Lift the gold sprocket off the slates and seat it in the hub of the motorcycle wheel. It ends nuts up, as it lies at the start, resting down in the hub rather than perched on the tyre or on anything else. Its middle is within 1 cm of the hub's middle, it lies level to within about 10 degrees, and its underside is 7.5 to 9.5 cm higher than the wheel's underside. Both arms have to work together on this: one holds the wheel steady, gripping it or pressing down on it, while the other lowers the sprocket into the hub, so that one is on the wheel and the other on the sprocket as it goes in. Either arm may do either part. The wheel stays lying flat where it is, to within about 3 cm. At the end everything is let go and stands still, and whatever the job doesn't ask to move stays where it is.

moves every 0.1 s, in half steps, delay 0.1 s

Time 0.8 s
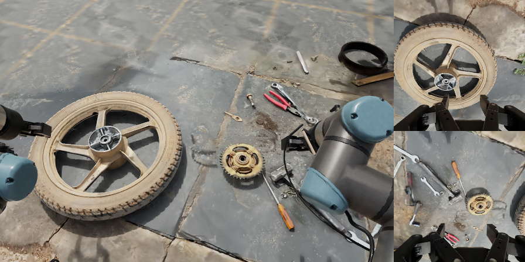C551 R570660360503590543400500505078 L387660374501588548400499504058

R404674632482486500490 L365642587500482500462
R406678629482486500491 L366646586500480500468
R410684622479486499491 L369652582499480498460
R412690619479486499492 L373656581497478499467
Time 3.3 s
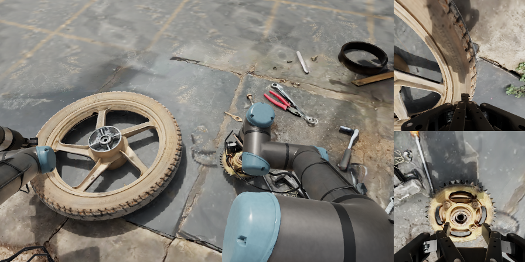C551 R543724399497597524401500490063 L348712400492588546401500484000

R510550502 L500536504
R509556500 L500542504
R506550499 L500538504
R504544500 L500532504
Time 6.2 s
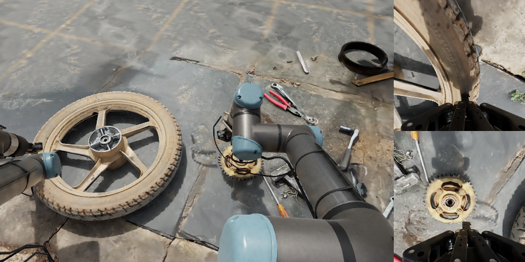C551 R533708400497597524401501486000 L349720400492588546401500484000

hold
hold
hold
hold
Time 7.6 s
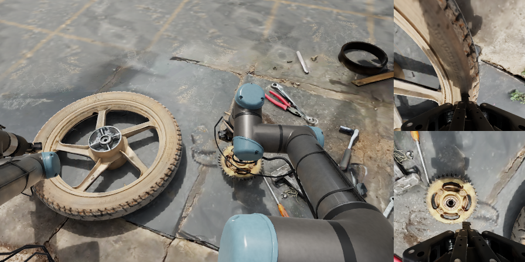C551 R533708400497597524401500487000 L348719400492588546401500484000

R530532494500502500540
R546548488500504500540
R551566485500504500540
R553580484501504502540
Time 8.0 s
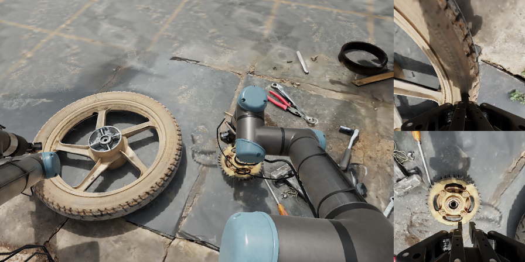C551 R536710400497597524401500488024 L348719400492588546401500484000

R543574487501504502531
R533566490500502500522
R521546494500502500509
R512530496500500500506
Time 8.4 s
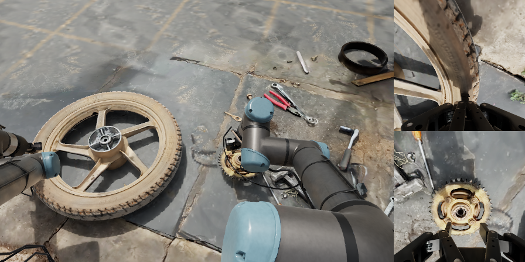C551 R542719398497597524401500489060 L348719400492588546401500484000

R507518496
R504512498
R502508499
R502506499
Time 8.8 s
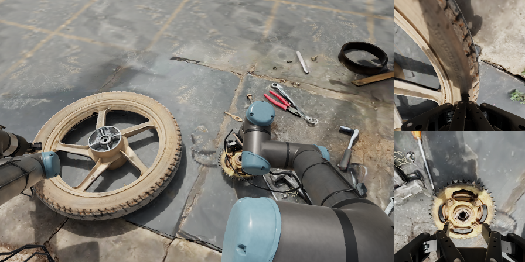C551 R543721398498597525401500489063 L348719400492588546401500484000

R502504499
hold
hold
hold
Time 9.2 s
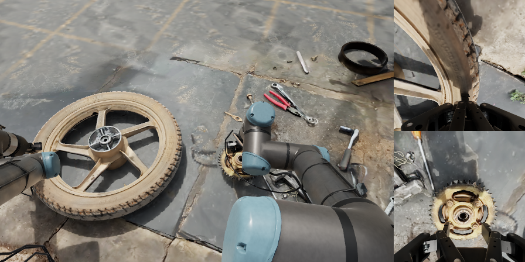C551 R543722398497597524401500489063 L348719400492588546401500484000

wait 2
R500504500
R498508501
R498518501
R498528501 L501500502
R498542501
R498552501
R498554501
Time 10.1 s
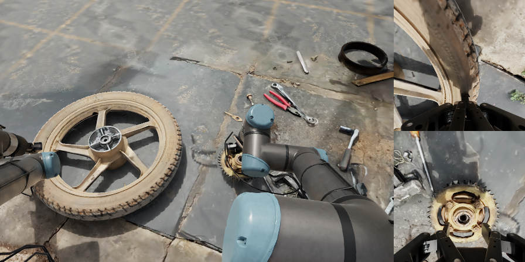C551 R543725398497597524401500489063 L349720400492588546401500484000

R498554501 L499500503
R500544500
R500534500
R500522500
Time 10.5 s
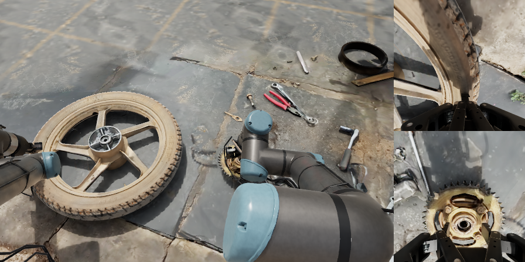C551 R543731398497597524401500489063 L349720400492588546401500484000

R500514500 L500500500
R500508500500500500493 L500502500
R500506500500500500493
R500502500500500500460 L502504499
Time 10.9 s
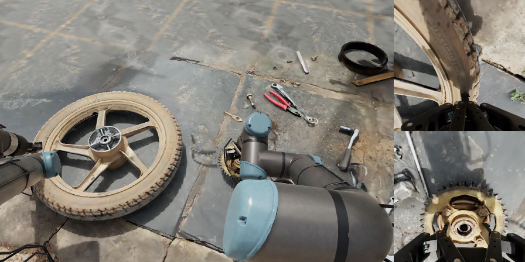C551 R543733398497597524401500489063 L349720400492588546401500484000

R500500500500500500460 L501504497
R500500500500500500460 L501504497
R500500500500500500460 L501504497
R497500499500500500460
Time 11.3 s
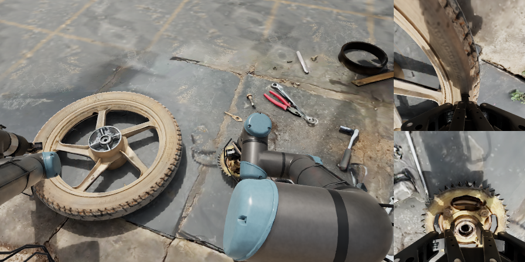C551 R543733398497597524401500489042 L349720400492588546401500484000

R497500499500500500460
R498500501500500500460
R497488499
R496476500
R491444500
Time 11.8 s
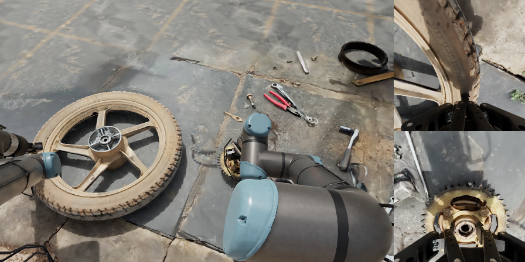C551 R543733398497597524401500489043 L349720400492588547401500484000

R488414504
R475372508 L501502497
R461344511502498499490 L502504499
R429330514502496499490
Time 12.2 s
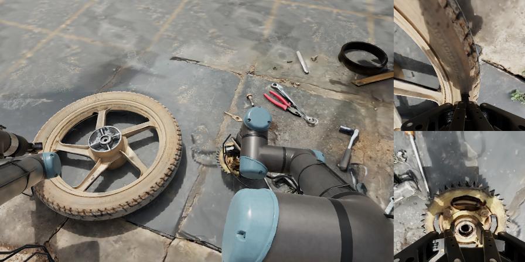C551 R541725398497597524401500489043 L349720400492588547401500484000

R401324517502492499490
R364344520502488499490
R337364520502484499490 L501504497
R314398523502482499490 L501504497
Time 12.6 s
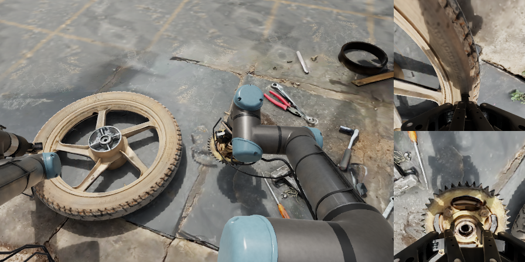C551 R530706400497597523401500486043 L349720400492588547401500484000

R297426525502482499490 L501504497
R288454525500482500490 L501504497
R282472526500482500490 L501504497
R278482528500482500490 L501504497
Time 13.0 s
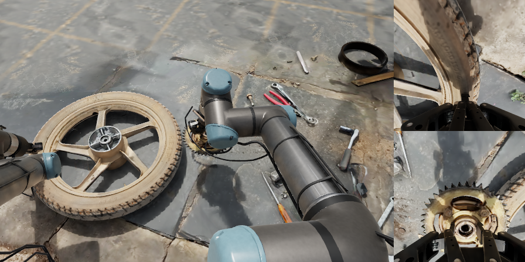C551 R506697402495597523402500478043 L349720400492588547401500484000

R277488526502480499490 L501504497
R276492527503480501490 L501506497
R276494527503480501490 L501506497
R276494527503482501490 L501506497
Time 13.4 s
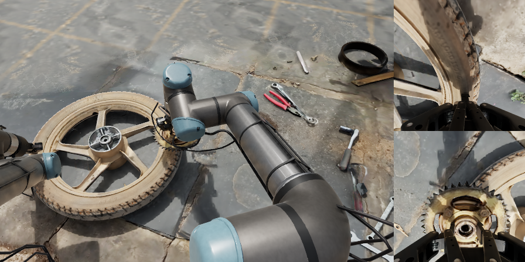C551 R480696406493597522404500471043 L349720400492588547401500484000

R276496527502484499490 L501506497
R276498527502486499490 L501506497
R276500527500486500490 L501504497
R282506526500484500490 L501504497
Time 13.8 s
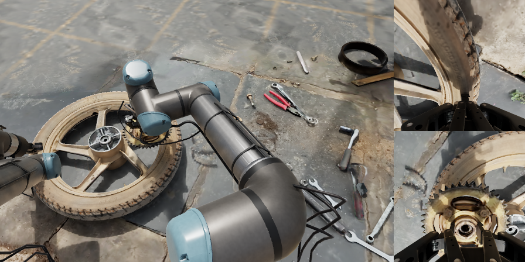C551 R453696409492597522407500464043 L349720400492588547401500484000

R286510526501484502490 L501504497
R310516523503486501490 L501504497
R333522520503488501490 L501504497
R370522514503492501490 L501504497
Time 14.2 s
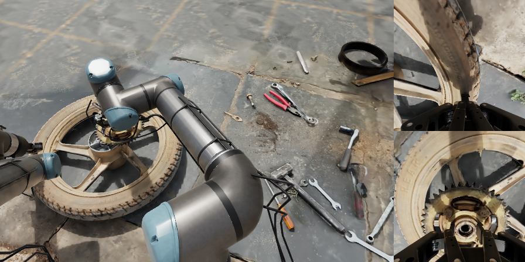C551 R427698412490597521409500458043 L349720400492588547401500484000

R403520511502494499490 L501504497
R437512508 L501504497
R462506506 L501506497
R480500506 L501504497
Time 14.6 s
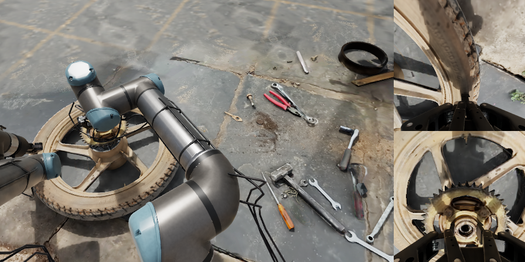C551 R414701413490597521411500455043 L349720400492588547401500484000

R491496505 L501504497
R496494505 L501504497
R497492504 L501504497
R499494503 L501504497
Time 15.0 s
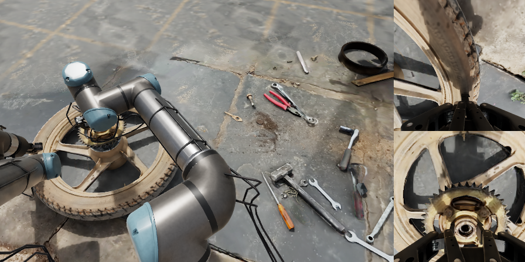C551 R412701413490597521411500455043 L349720400492588547401500484000

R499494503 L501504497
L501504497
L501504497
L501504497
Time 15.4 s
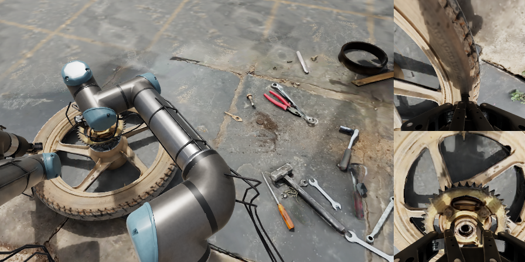C551 R412701414490597522411501455043 L349720400492588547401500484000

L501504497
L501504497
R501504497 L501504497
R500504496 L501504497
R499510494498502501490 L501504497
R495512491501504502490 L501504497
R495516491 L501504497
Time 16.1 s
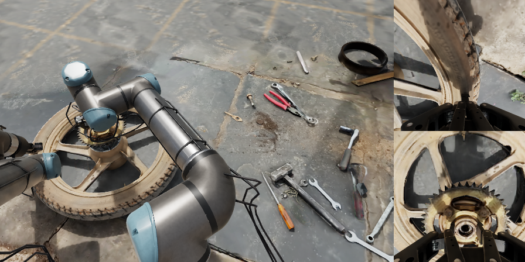C551 R412701413490597521411501455043 L349720400492588547401500484000

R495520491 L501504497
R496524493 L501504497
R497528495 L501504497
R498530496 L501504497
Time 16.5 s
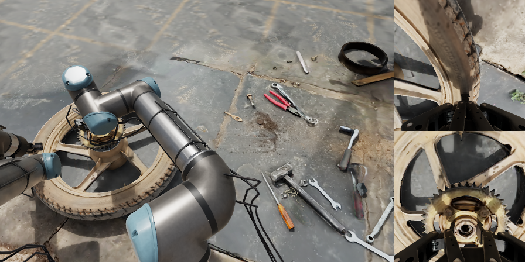C551 R412704412490597522410500456043 L349720400492588547401500484000

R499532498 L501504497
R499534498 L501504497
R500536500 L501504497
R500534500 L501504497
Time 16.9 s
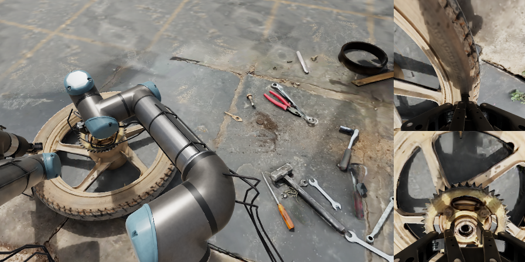C551 R412708412489597522410500456043 L349720400492588547401500484000

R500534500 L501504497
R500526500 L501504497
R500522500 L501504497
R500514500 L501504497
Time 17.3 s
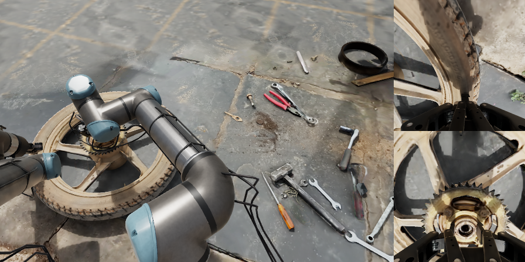C551 R412711412489597522410500456043 L349720400492588547401500484000

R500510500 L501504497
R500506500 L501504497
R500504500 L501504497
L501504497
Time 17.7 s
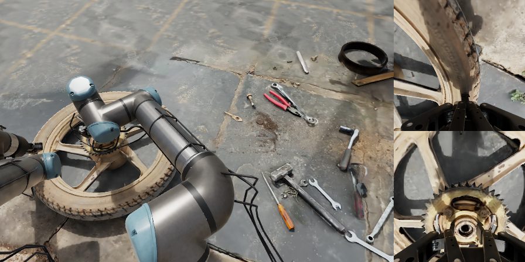C551 R412712412489597522410500456043 L349720400492588547401500484000

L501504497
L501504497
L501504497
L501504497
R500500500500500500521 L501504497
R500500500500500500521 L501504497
